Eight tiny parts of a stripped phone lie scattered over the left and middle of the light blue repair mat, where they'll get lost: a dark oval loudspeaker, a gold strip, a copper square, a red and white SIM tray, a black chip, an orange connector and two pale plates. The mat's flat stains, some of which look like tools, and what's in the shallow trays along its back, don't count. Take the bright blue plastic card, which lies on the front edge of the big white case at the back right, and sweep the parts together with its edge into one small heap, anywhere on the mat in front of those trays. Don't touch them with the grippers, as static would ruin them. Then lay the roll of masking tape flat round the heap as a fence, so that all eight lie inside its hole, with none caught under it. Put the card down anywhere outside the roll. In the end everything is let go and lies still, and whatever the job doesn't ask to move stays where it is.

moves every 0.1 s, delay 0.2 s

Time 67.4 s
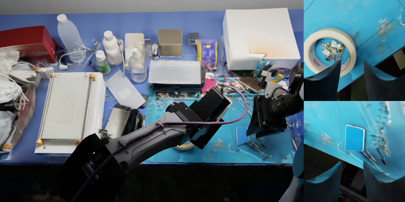C562 R569703328457590509590543499058 L526701327532589534573500431060

R521457478515505481521 L487457485511500490518
R522457477515506481507 L486456484511500489505
R521458475515506481500 L485458482511500490500
R520459472514506481500 L484461482511500490500
R517470477510505484500 L487471486508499492500
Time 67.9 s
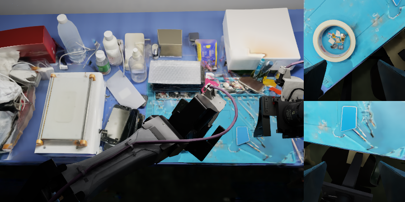C562 R575684320480593532598521502087 L520688320542580544572500431086

R514481483505504489500 L490480490506499495500
R511492487501503492500 L494488494504499497500
R509496488500502494500 L495491495503500498500
R508494489501502494500 L495490496503500497500
R507492489502502495500 L496487496503500497500
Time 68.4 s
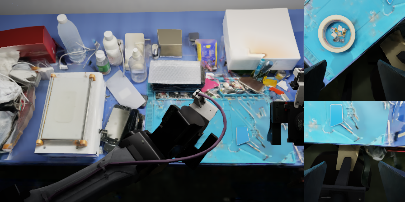C562 R579676314495591542600506498087 L516683316546575549573501431086

R507492489502501495500 L496487495503500497500
R506494490501501496500 L497488496503500497500
R504496492501500496500 L498490497503500497500
R503498493 L499490499502500497500
R503499494 L500489499502500497500
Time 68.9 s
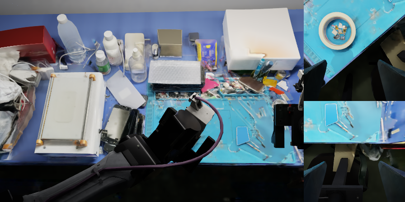C562 R581673313500590544600502497087 L514682314546573550572501431086

R502499495 L500489499502500497500
R502499495 L500489499502500497500
R502499496 L500491499
R502500497 L500495499
hold
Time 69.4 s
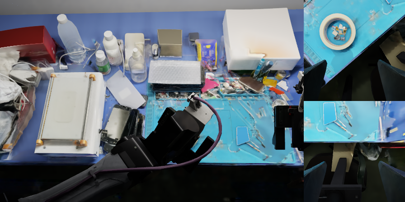C562 R581673312501589545600500497087 L514680314548571551573500431086

hold
hold
hold
hold
hold
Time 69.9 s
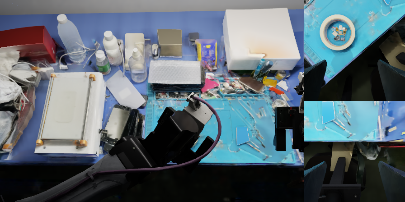C562 R581673311502590544600499497087 L514680314548571551573500431086

hold
hold
hold
hold
hold
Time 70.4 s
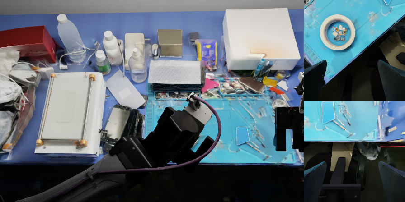C562 R581673311502590544600499497087 L514680314548571551573500431086

hold
hold
hold
hold
hold
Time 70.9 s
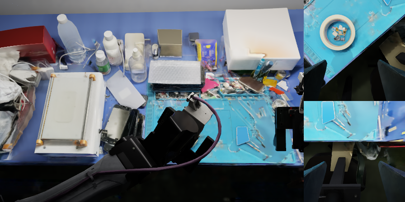C562 R581673311502590544600499497087 L514680314548571551573500431086

done
